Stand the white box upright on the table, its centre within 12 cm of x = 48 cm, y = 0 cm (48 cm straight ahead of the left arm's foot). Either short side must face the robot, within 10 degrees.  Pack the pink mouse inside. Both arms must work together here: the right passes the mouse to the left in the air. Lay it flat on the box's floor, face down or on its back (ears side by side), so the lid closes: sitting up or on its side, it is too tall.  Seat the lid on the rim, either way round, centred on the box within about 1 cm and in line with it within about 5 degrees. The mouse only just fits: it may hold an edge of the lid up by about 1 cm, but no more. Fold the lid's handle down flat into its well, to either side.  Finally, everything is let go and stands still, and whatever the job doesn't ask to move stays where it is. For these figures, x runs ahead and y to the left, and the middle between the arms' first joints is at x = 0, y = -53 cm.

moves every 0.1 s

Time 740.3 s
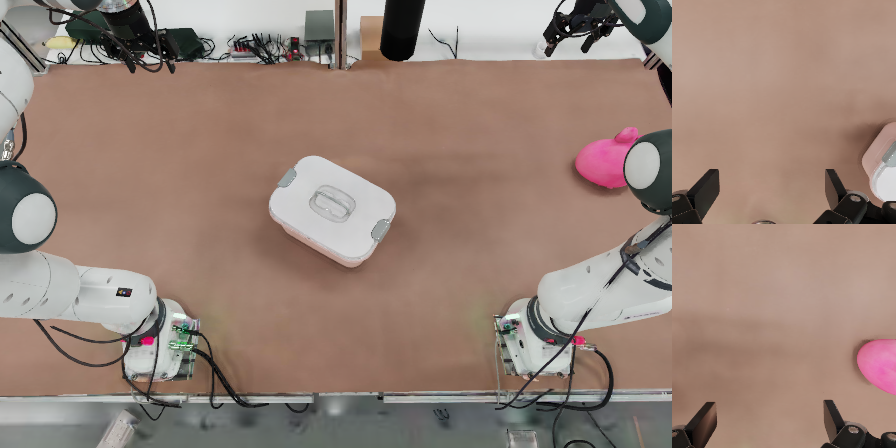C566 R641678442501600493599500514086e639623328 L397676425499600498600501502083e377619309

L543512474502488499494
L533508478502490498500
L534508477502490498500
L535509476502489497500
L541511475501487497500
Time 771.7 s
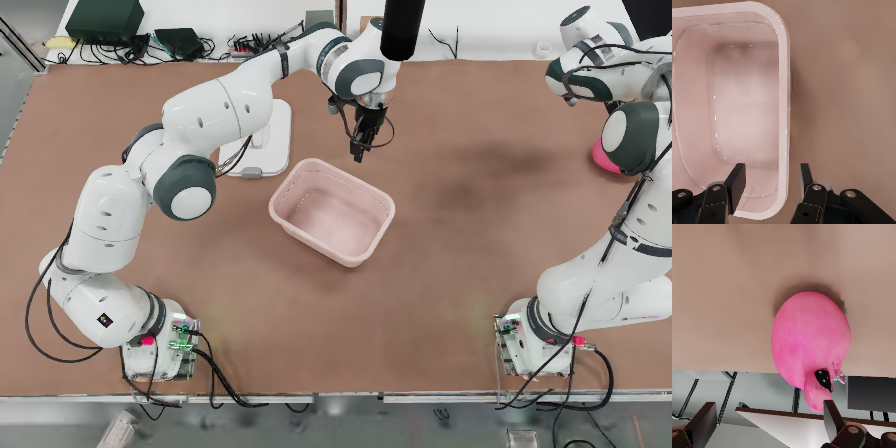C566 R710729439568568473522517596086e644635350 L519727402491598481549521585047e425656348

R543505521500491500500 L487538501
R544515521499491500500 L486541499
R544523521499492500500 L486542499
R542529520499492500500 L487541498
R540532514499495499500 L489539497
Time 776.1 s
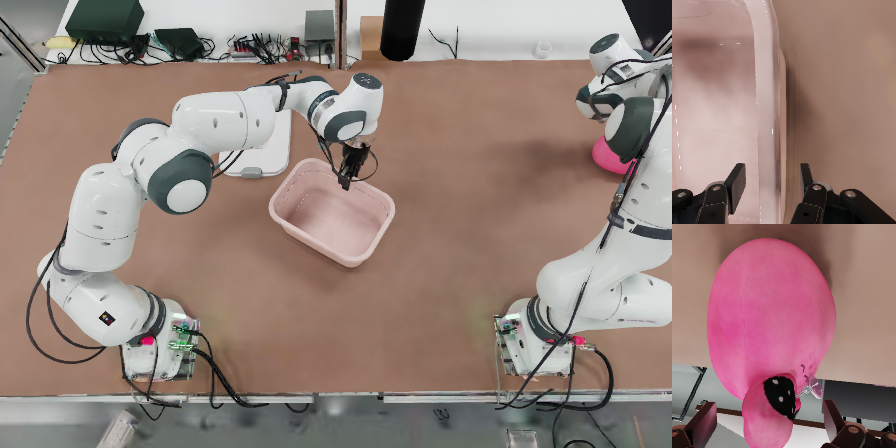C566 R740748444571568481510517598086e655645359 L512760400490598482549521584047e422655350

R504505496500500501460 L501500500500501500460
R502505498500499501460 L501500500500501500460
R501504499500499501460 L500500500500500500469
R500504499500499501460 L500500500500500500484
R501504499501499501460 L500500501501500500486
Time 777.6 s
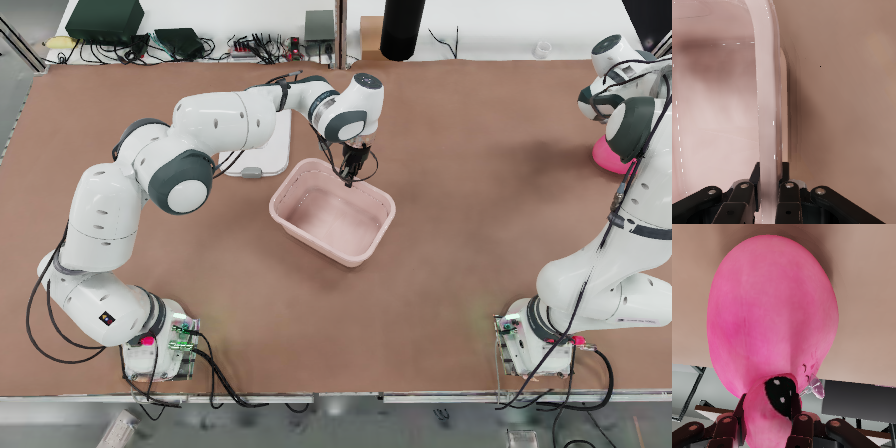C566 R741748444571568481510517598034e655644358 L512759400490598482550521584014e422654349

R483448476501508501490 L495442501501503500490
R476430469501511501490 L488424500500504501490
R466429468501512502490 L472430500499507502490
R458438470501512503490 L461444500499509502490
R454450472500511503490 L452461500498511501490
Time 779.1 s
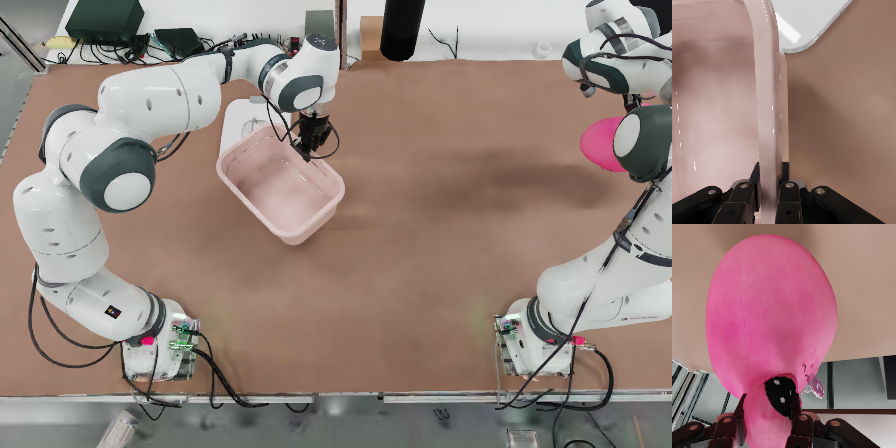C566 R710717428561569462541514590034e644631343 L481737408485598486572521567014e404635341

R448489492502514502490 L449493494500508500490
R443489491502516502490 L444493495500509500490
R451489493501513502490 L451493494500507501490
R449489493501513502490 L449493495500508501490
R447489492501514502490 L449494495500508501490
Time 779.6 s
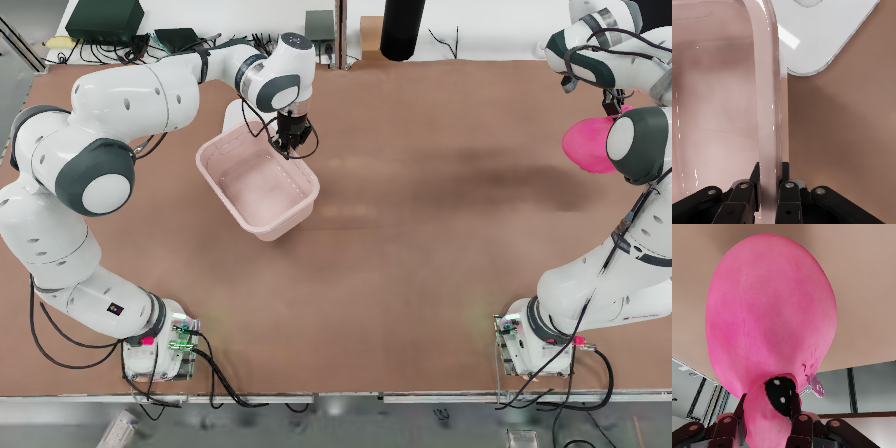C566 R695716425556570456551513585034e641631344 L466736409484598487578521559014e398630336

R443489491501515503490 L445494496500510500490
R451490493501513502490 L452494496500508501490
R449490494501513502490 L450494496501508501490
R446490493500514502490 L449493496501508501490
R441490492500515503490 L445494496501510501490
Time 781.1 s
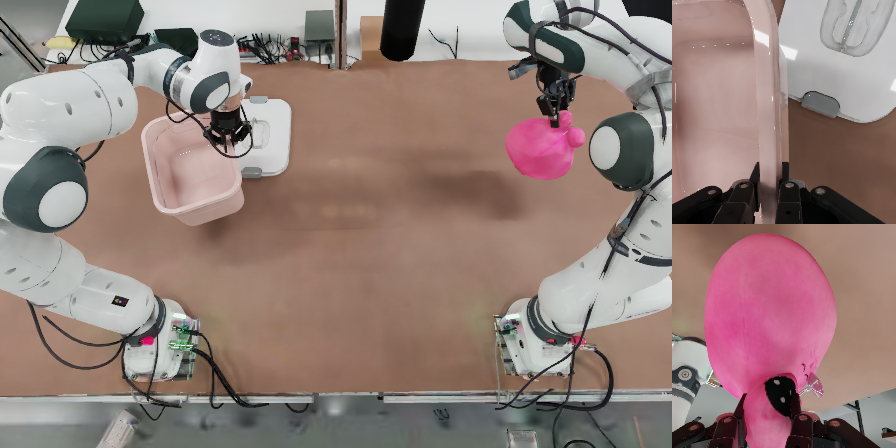C566 R650712418535575443578510561033e634631344 L423736415483598491593519533014e384622323

R444492496498513502490 L448494497502510503490
R439491494498515502490 L444494498502511503490
R448491496498512502490 L452494497502509503490
R447491496498512502490 L450494496502509502490
R444491495498512503490 L449494496502510502490
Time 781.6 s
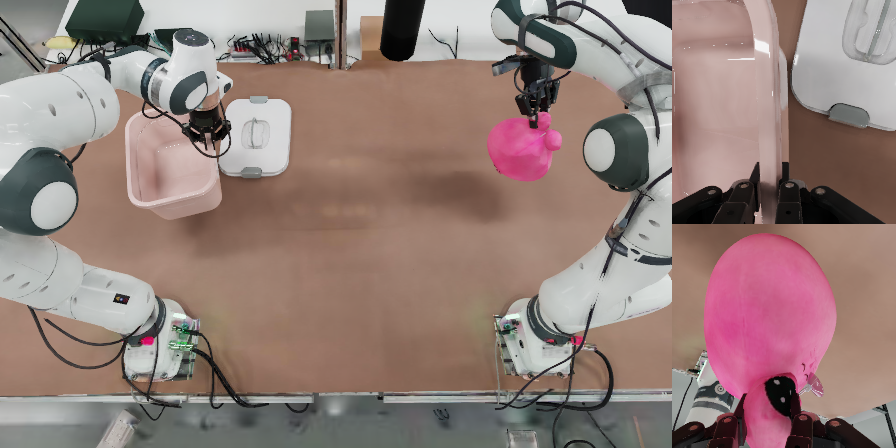C566 R636712417527576441585509551033e632632345 L409737417482598493595519523014e381621320

R439490493497514503490 L445495497502511503490
R448490494497511502490 L453494495502509503490
R447489494497511502490 L456502495502510503490
R444490494497512502490 L459510495502511503490
R438489493497513502490 L458518495501512503490
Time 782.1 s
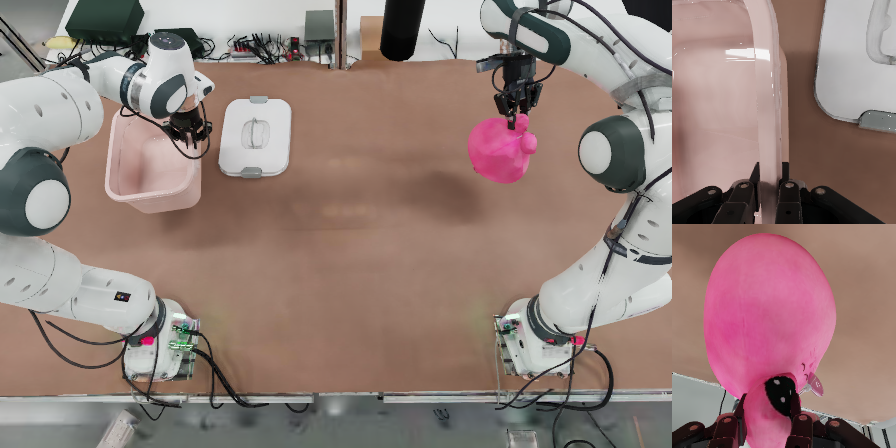C566 R620711415518577439591510540033e629632345 L395739419482598496597519512014e379620318

R447489494497511502490 L464516494501509502490
R446489493497511502490 L473523493501508502490
R445488493497511502490 L483530494501508502490
R440488492497513503490 L489538495501508503490
R448488494497510503490 L492533495500507503490
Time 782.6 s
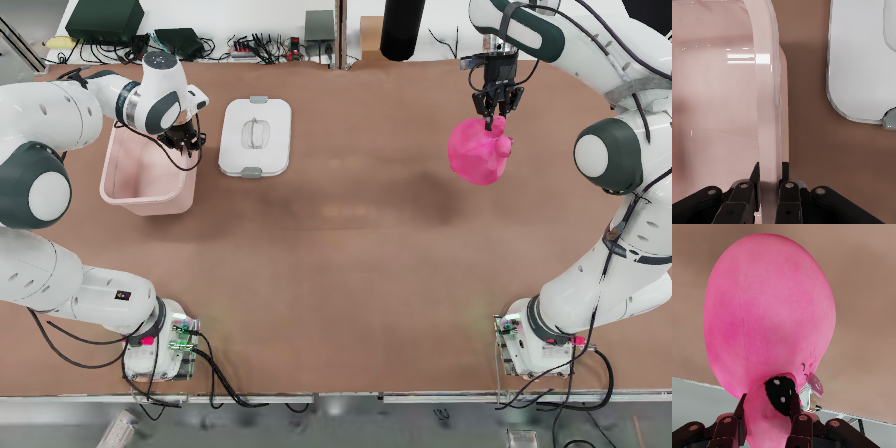C566 R605710412510578438596510528033e627633345 L389749418482598499598518504014e378621321

R446489494497510503490 L492530496500505503490
R444489494497511502490 L491525497500503502490
R438489494498513503490 L491522498500502502490
R447490496498510502490 L490516497
R446490496498510503490 L489509497
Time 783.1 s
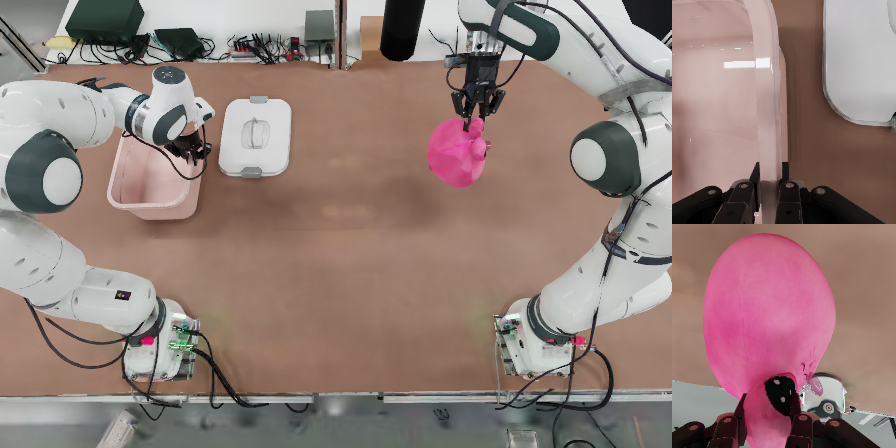C566 R590709410502578438598510516033e625633345 L390759418482598499598518501014e379623327

R444490495498511503490 L489504497
R438489494498512503490 L489503497
R447490495498510503490 L489503497
R445489493498510502490 L489503497
R443489493498511503490 L489503497
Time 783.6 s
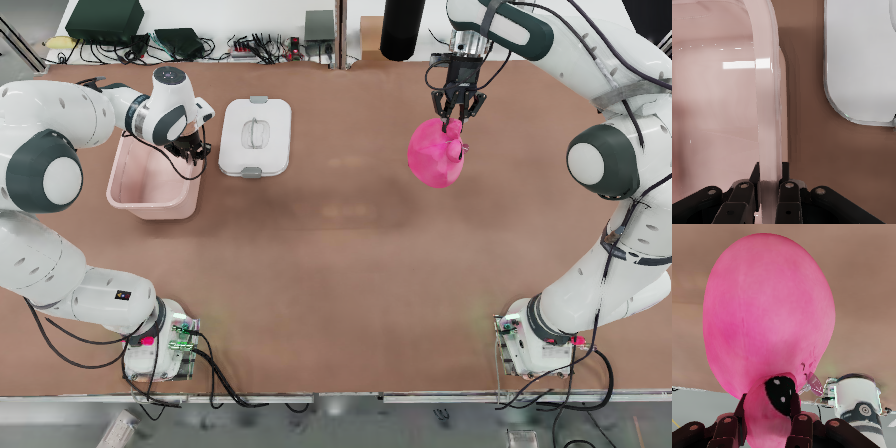C566 R575708409494579439599511504033e623633344 L389759419481598499598519500014e379623327

R438488492498512503490 L491503496
R447488492498509503490 L494502496
R447488491498510503490 L496502496
R444488490498511503490 L498501496
R439487489498512503490 L499500496
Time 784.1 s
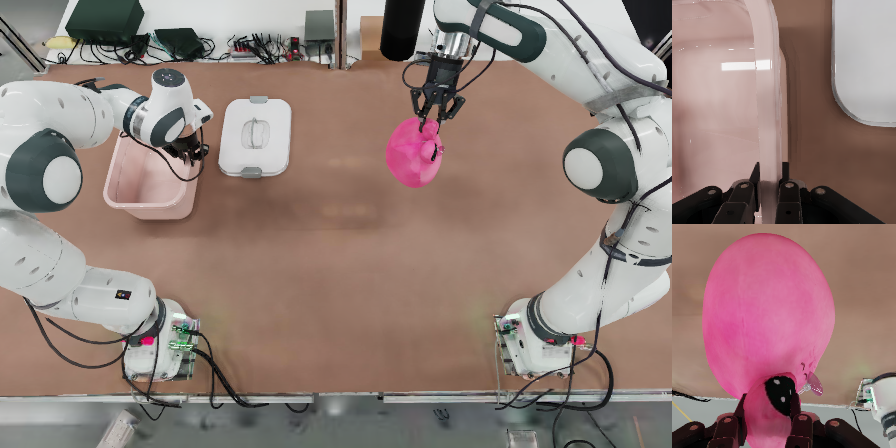C566 R560707408486580442599512492033e621633343 L387760418480598500598520500014e379623327

R449488489497509503490 L500500497
R447488487497509503490 L500499497
R445488487497511503490 L500499498
R440488487497512503490 L500499498
R449489487497510503490 L500499498
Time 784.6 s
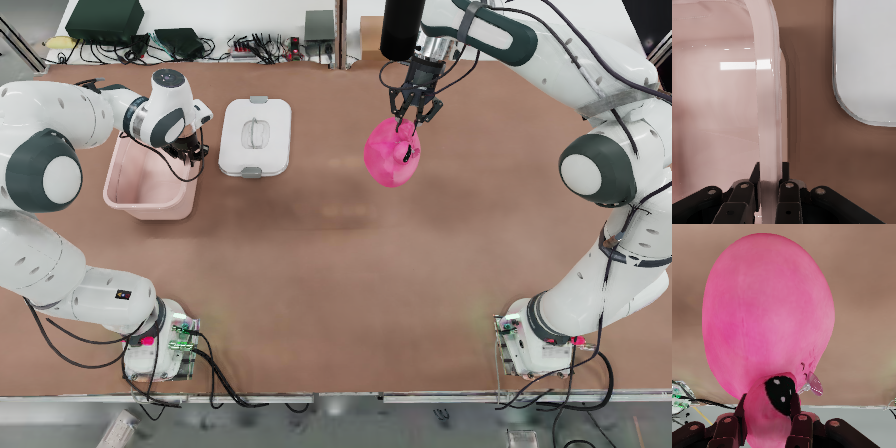C566 R544706406478581446597513481033e618633342 L387760418480598499598520500014e379623327

R448489486497510503490 L500499498
R446488486497511503490 L500499498
R441487486496512504490 L500499498
R450488486496509503490 L501499498
R449488485496509503490 L501498498
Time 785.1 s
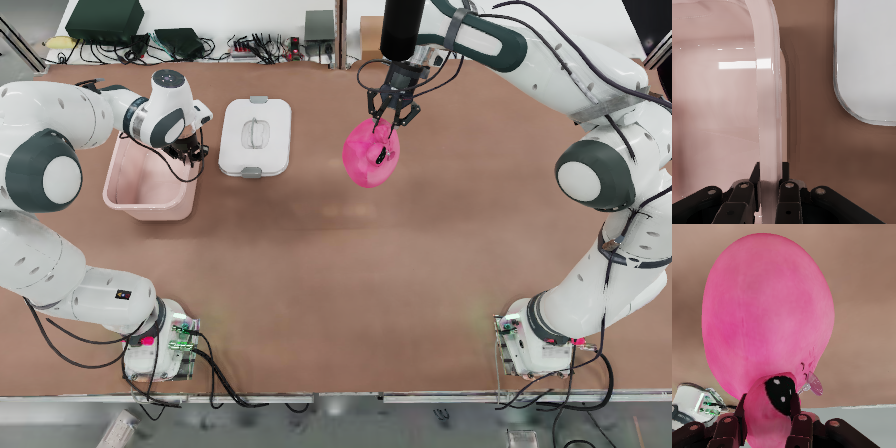C566 R530705404471582450594514469033e615633340 L387760418480598499598520501014e379623327

R451489486496509503490 L501498499
R450489487496509504490 L501498500
R454489487496508504490 L501498500
R460490488496507503490 L501499501
R465490489495506503490 L501499501
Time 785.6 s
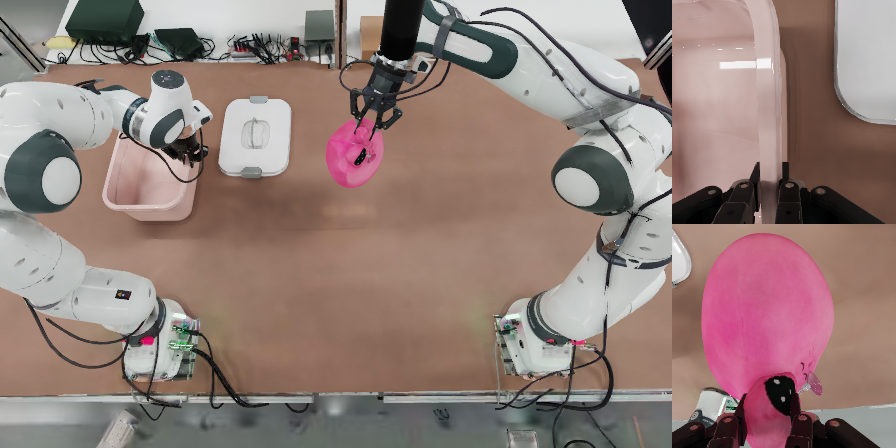C566 R518704403466582454591516461033e613633339 L387760417480598499598520501014e379623327

R469490489495505503490 L501499501
R471490490495504503490 L501499501
R472490490495504503490 L501499501
R472490490495504503490 L501499501
R472489490496503503490 L501499501
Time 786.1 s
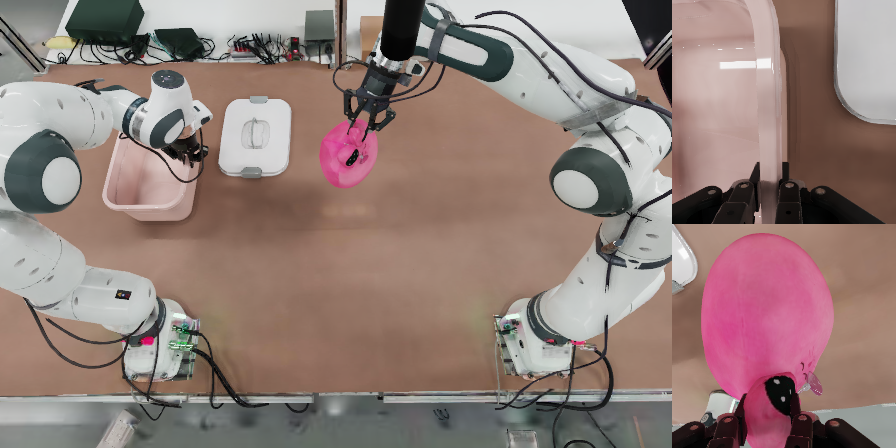C566 R514704402464582456589516457033e612633339 L387760417480598499598520501014e379623327

R472489490496503503490 L501499501
R474489490495503503490 L501499501
R477489490495502503490 L501499501
R480490491495501503490 L501499501
R481490492495501504490 L501499501
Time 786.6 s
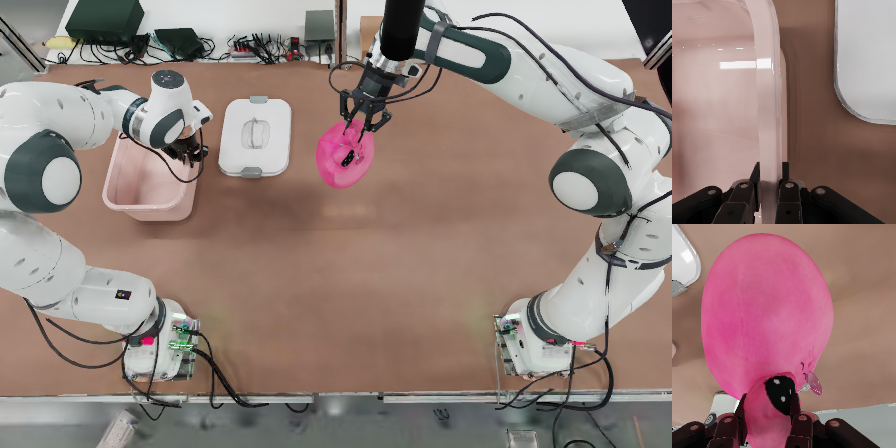C566 R512704402464583457588516456033e612633339 L387760417480598499598520501014e379623327

R482490492495501504490 L501499501
R482490492495501504490 L501499501
R485491494496501502490 L501499501
R489493496 L501499501
R494496498
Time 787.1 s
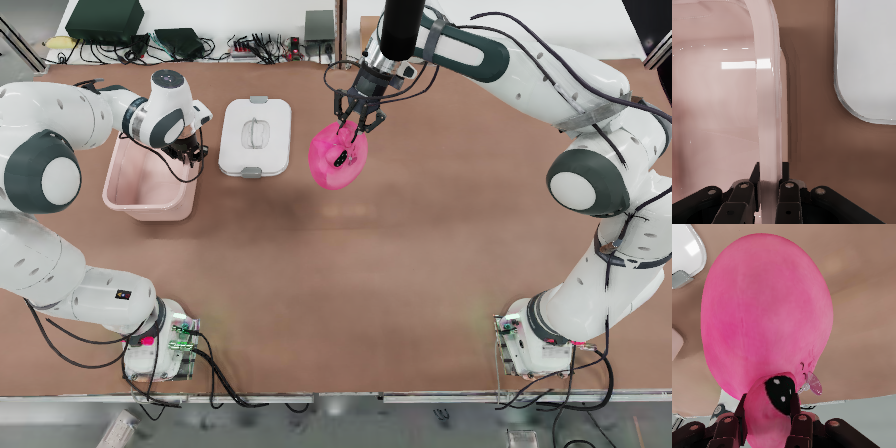C566 R507702400460580455587517454033e611634339 L387760417480598499598520501014e379623327

R498498499
R502499499
R503499499
R503499500
R503499500
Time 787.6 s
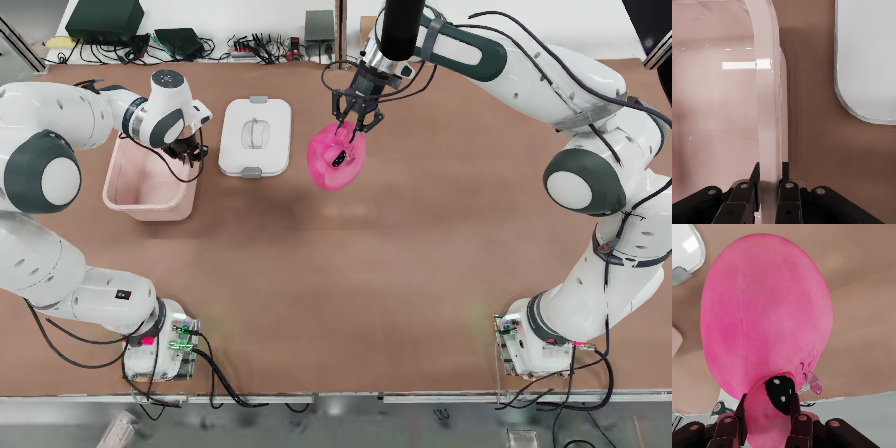C566 R506702400461580454587516454033e610635340 L387759417480598499598520501014e379622326

R503499501
R503500501
R503500501
hold
hold
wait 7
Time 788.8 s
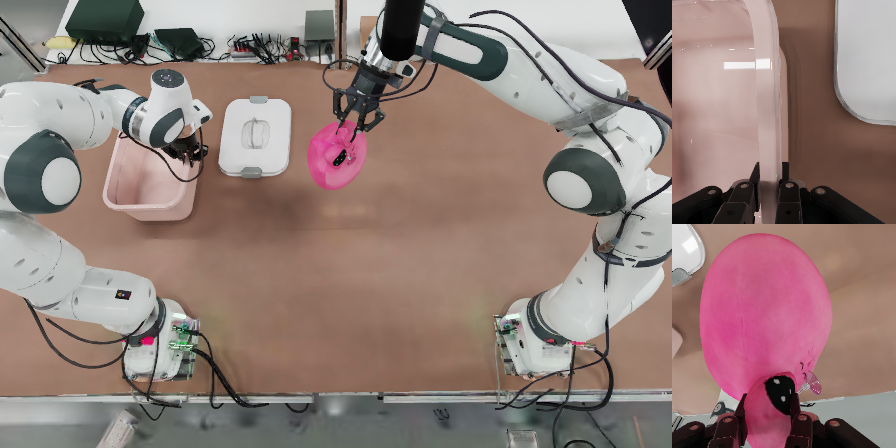C566 R507702400461580454587516454033e610635340 L387759418480598499598520501014e379622326

L501501500500500500533
L501501500500500500533
L501501500500500500533
L500501500500500500524
L499502499500500500512
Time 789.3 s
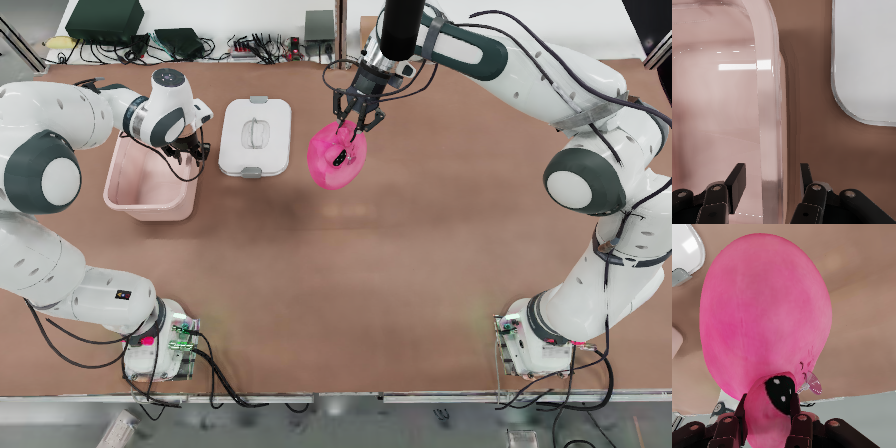C566 R507702400461580454587516454033e610635340 L388759418480598500598520501047e379622326

L498502498
L498502498
L498502498
L498502498
L498502498
L499502498
L499502499
L502483499
L506465500
L513443500
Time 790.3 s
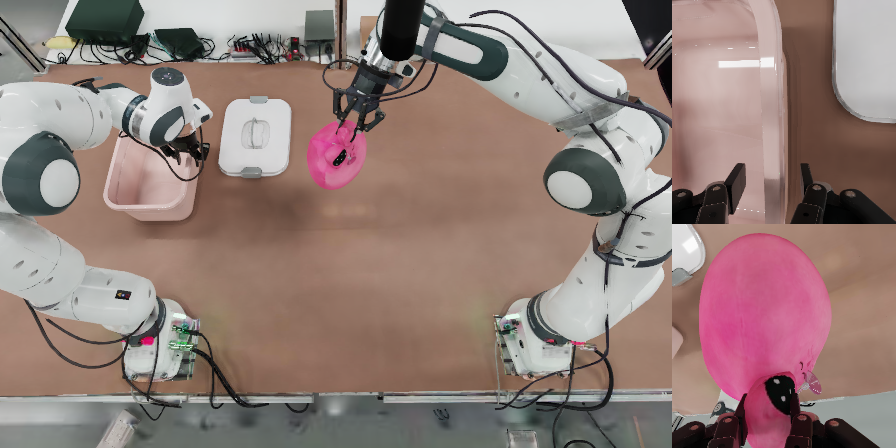C566 R507702400461580454587516454032e610634340 L388756417480598498598520501047e379622324

L521425500
L531418496502503498500
L538418493502505497500
L545427487503508493507
L549434484503510491507
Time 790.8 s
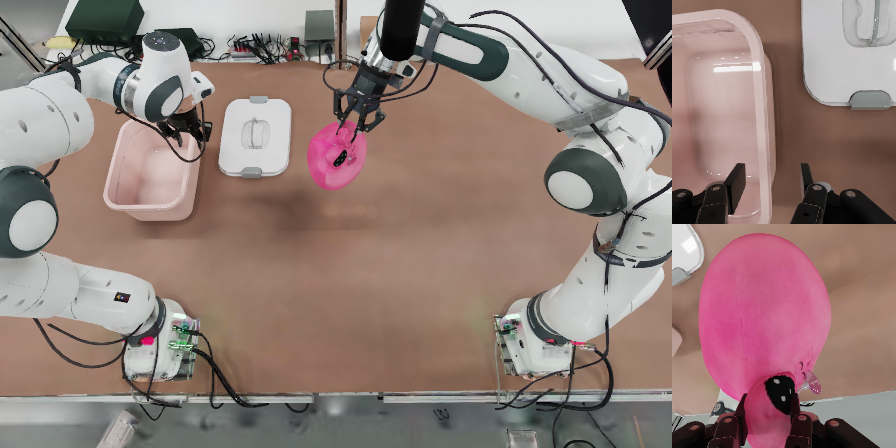C566 R507702400461580454587516454032e610634340 L400730415484599501599516497051e377619309

L553442481503511489511
L554445480503511489500
L556447479503511489508
L557447479503512489500
L557447480503512489508
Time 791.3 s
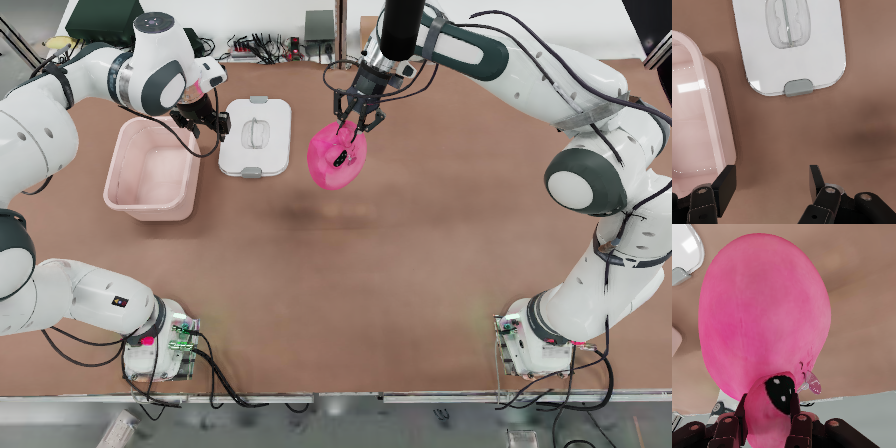C566 R507702400461580454587516454032e610634340 L421711407500600505599501484062e375618296

L557446480503512489500
L557447480504512489508
L558447480504511489500
L553455483503510490508
L548462485502509491505
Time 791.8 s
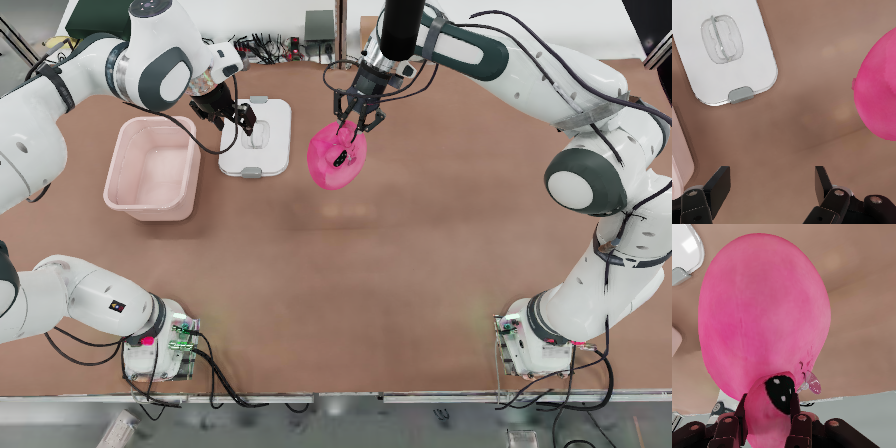C566 R507702400461580454587516454032e610634340 L443694398516598508594487470073e372619290

L544469488502509492500
L531478493502506495500
L533481494502505496500
L537482494502505495500
L544481493502506494500
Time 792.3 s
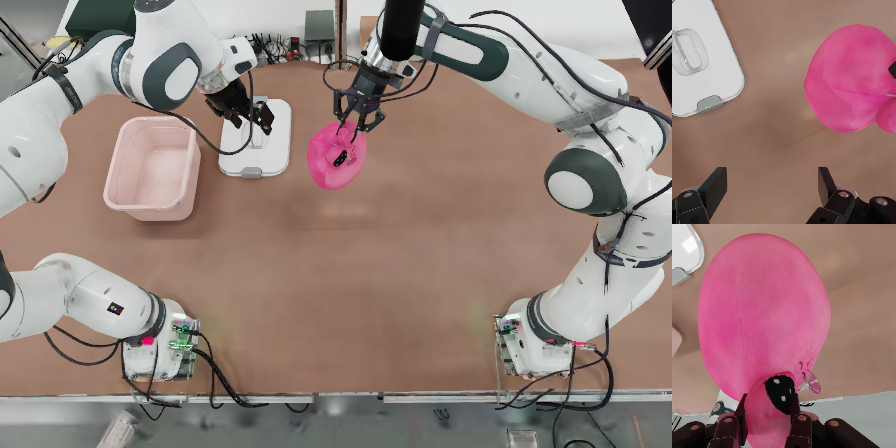C566 R507702400461580454587516454032e610634340 L456687393524597507590480462075e372619289

L537485497502505495500
L540488500502505495500
L544490502502504495500
L551491502501505494500
L543493503501504496500
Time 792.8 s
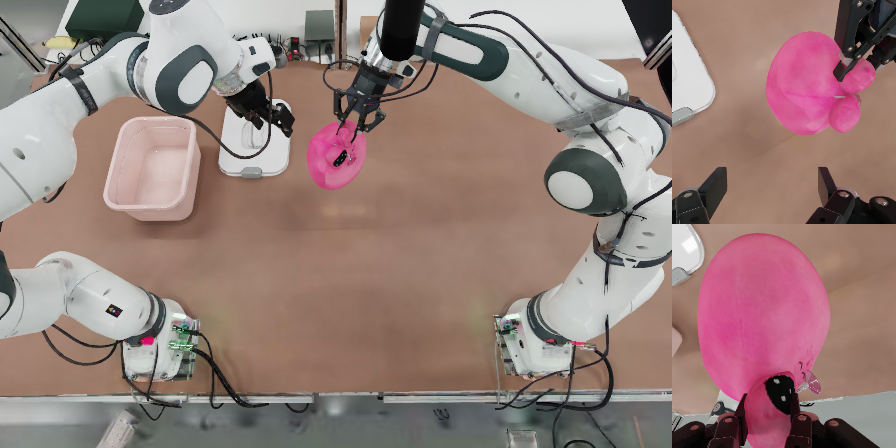C566 R507702400461580454587516454032e610634340 L469683389530595507586476456075e373619291

L545495504501504496500
L543496504501503495500
L544496504501503495500
L540496504501502496500
L533496504501502497500
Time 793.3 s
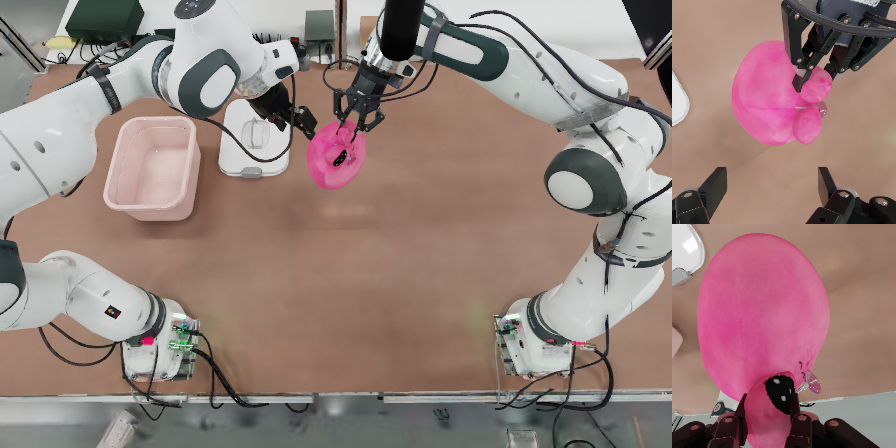C566 R507702400461580454587516454032e610634340 L481683388535594506583473451075e376619295

L529496505501501497500
L525496505500500497500
L523496505500500497500
L521496505
L521496506501500497500
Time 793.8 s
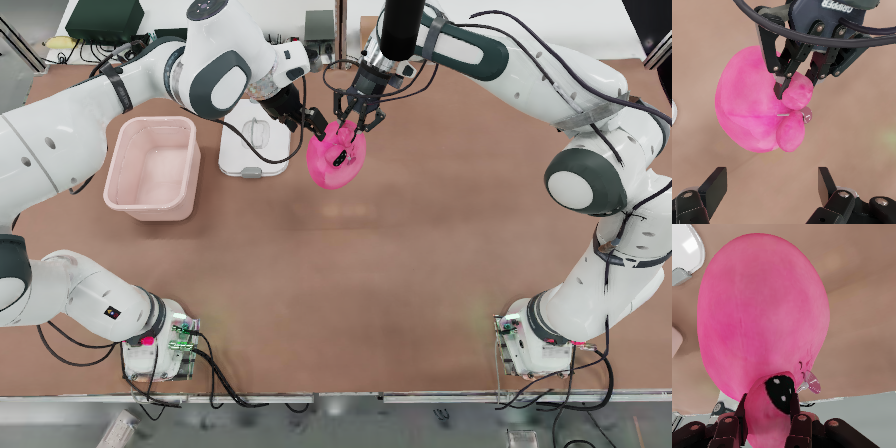C566 R507702400461580454587516454032e610634340 L487683387537593506581471449075e378618298

L521496505
L521497505
L519497505
L516497506
L513496506
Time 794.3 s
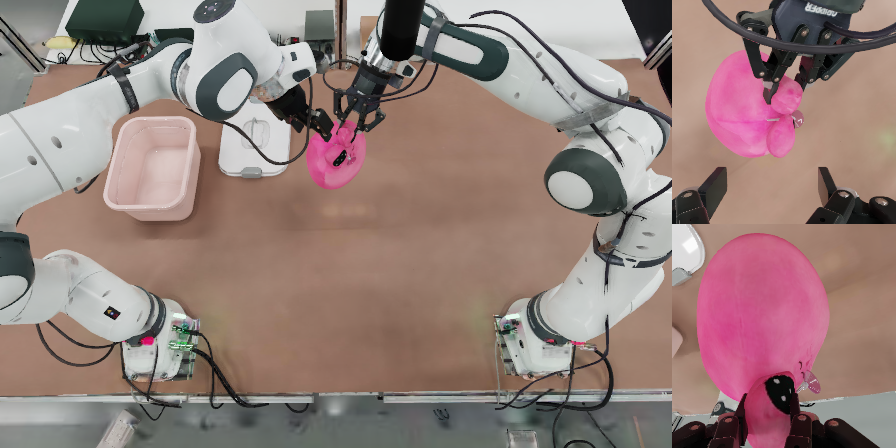C566 R507702400461580454587516454032e610634340 L490683387538592506580471447075e379618299

L511496506
L510496506
L509497505
L507499504
L504500502
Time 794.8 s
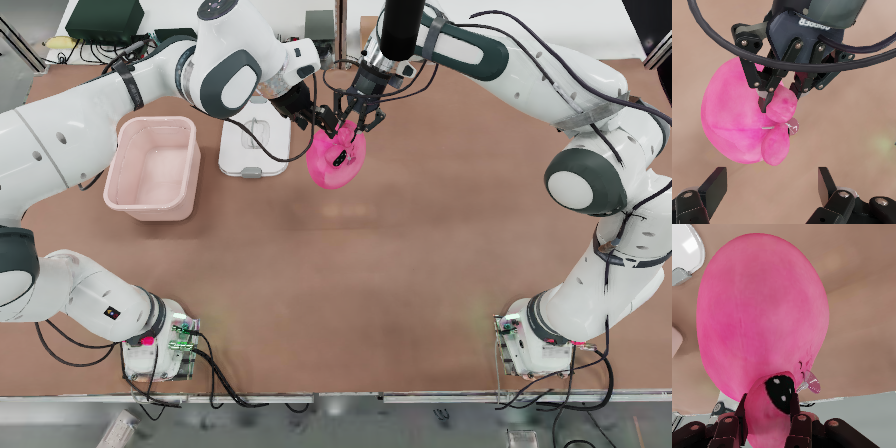C566 R507702400461580454587516454032e610634340 L492682388539592506580469449075e380619300

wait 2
L498499500
L497499500
L497500500
L497500500
L497500500
L497500500
L497500500
L497500500
L497500500
L497500500
L497500500
L497500500
L497500500
L497500500
L497501500
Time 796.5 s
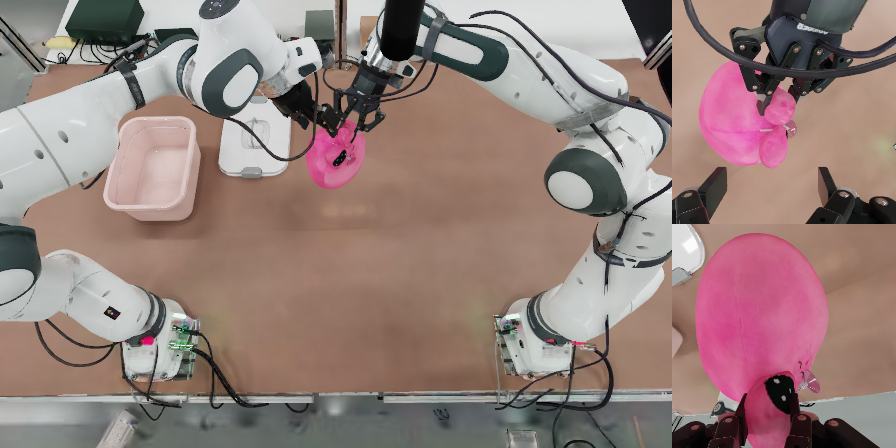C566 R507702400461580454587516454032e610634340 L493682388539592507580469449075e381619301

L498501499
L498502499
L498502499
L502516500501502502500
L505530501502505504500
L508532501502505503500
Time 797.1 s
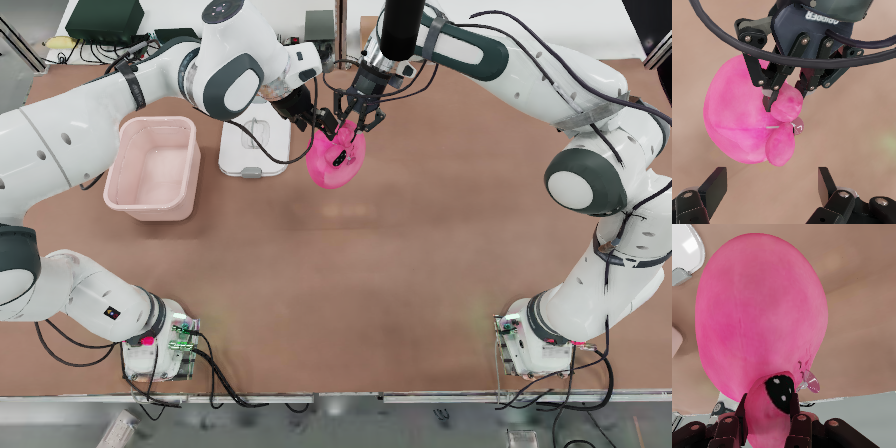C566 R507702400461580454587516454032e610634340 L492685388536593507581472448075e381619301

L515537502502505502500
L519538504502505501500
L520536505502505500500
L519532506501505500500
L517525505501504500500
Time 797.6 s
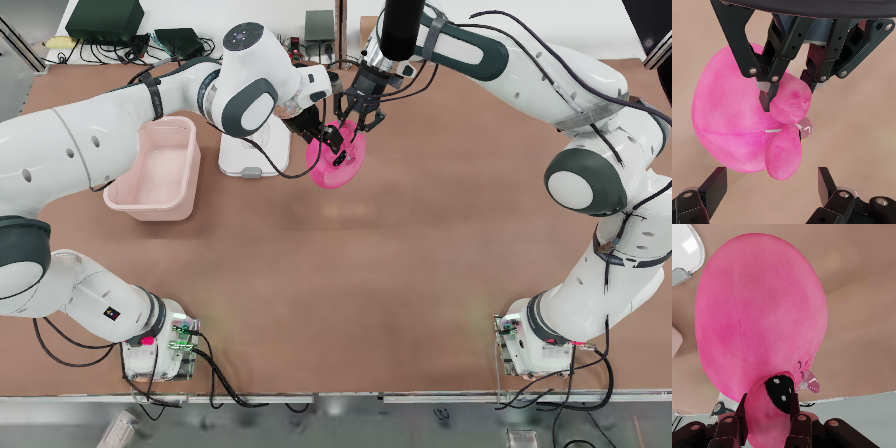C566 R507702400461580454587516454032e610634340 L495697388534594507580475446075e384619304

L515520505501504499500
L514516505501503499500
L513514504501503499500
L513513504501503499500
L513513504501503499500
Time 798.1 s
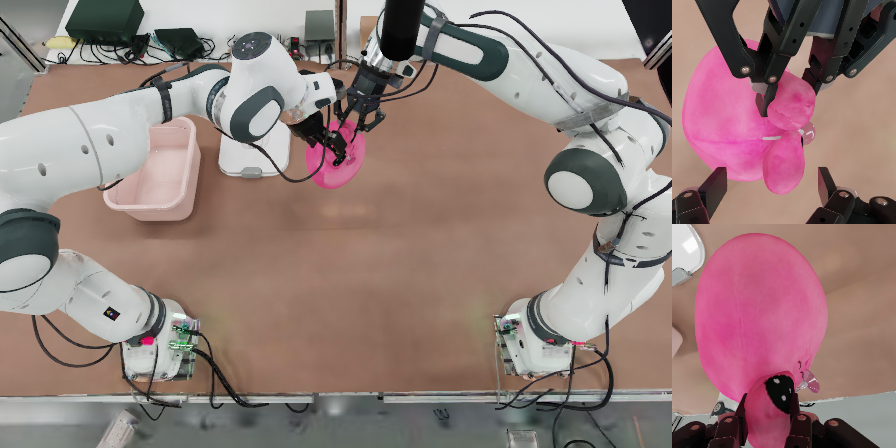C566 R507702400461580454587516454032e610634340 L496702389534594507580475445075e385619307

L513513504501503499500
L513514504
L512511503
L511508503
L510506503
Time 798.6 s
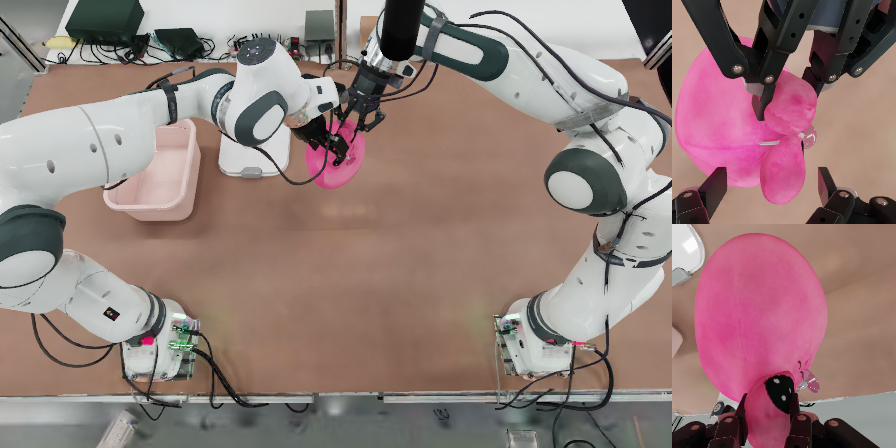C566 R507702400461580454587516454032e610634340 L498705389534594507580476445075e386620308

L509504503
L509504503
L509504503
L508504502
L506503502500502499460
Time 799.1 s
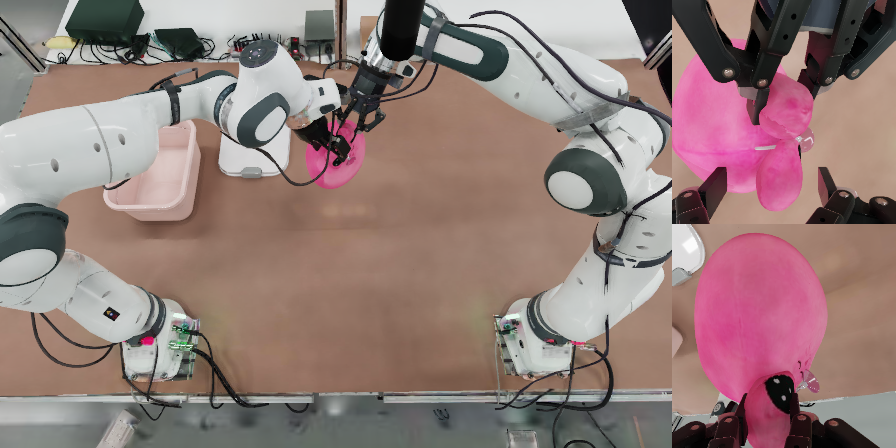C566 R507702400461580454587516454032e610634340 L499706389534594508579476444075e387620309

L504501502500501499460
L502498502500500499460
L502496501500500500460
R499499499 L501496501499500500460
R499498498 L500498501499500500466
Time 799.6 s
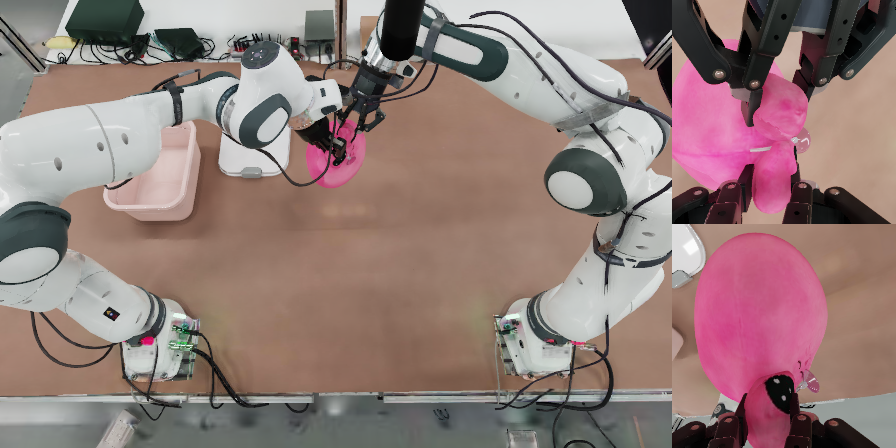C566 R507702401461580454587516454032e610634340 L500706390535593508578475443030e388620310

R499498497 L500498501499500500470
R499498498 L500498501499500500470
R499498498 L500498501499500500470
R499498498 L500498501
R499498498 L500498502
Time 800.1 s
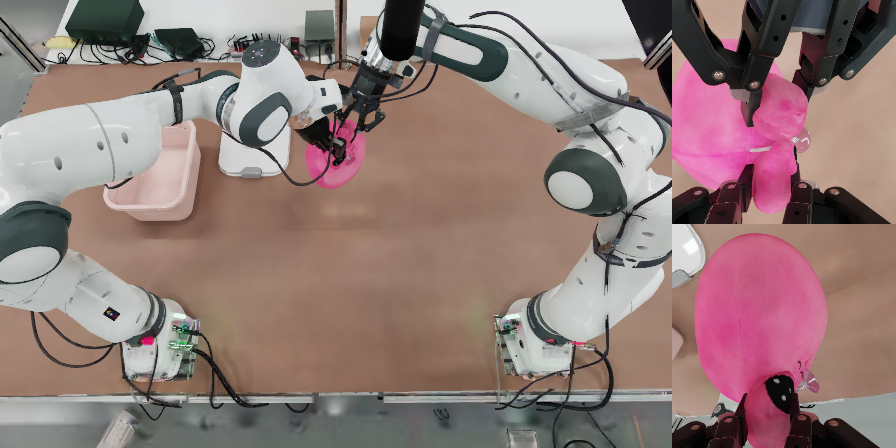C566 R507702400461580454587516454032e610634340 L500706389534594507578475443030e388620310

R500499498 L500498502
R500499498 L500499502
R500499498 L500499502
R500499498 L500499502
R500499498 L500499502
R500499498
R500499498
R500499498
R500500498
R500500498
R500500498499499500540
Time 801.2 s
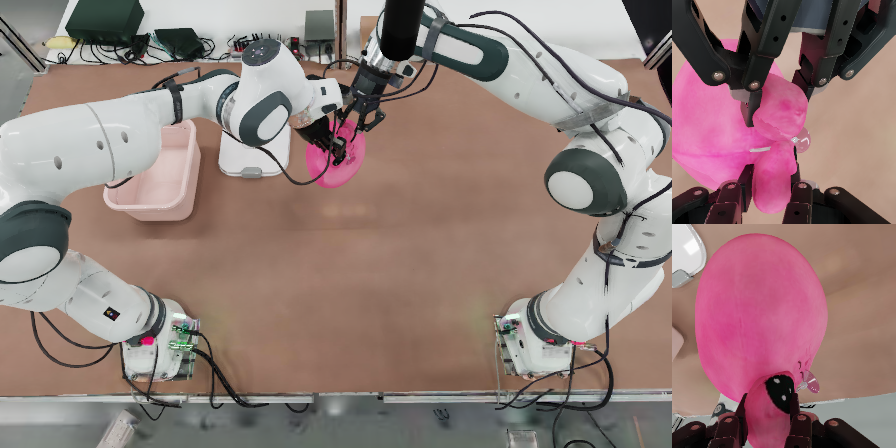C566 R507702401461580455587516454032e610634340 L500706390534594507578475443030e388620310

R500500498499499500540
R500500498499499500540
R499500500500500501533
R500500503500501501521 L501502497
R501500505500501501509 L502503494
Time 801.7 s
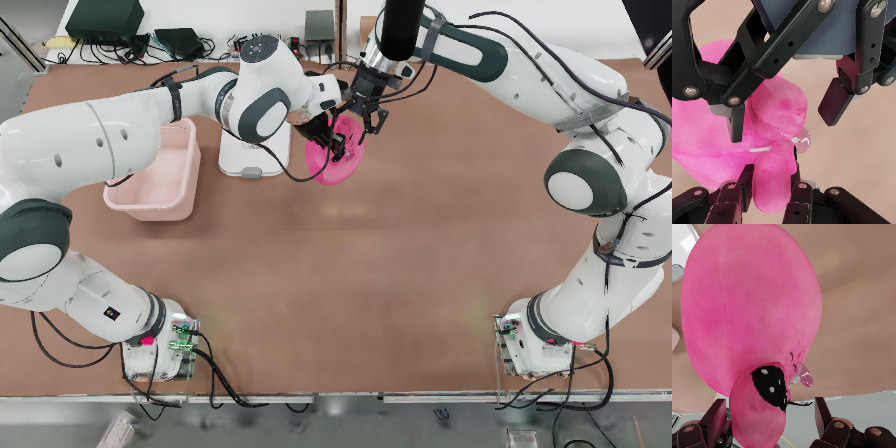C566 R507702399462580453588516455073e610634340 L499705392535593507579475443030e388620311

R501500505 L502502493
R501500505 L502502493
R500500504 L502501494
R499500503 L501501495
R498500501 L499501497
